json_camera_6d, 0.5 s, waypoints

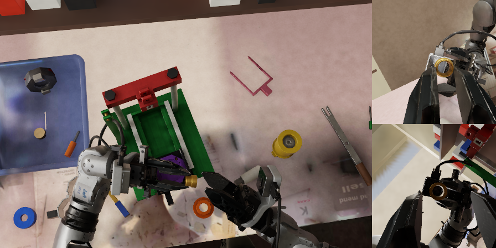R 39 103 718, -79 -54 -30, -8 -40 91, 47. L -5 95 710, 92 14 -36, -10 99 13, 17. Camera 899, 0 -27 -96
{"right": {"position": [0.039, 0.103, 0.718], "rotation": [0.611, -0.744, -0.270, -0.080, -0.398, 0.914], "gripper": 0.047}, "left": {"position": [-0.005, 0.095, 0.710], "rotation": [-0.377, 0.080, -0.923, -0.097, 0.987, 0.125], "gripper": 0.017}}

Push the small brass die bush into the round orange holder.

{"right": {"position": [0.018, 0.100, 0.708], "rotation": [0.600, -0.757, -0.258, -0.092, -0.386, 0.918], "gripper": 0.047}, "left": {"position": [-0.005, 0.095, 0.710], "rotation": [-0.377, 0.078, -0.923, -0.097, 0.988, 0.123], "gripper": 0.000}}
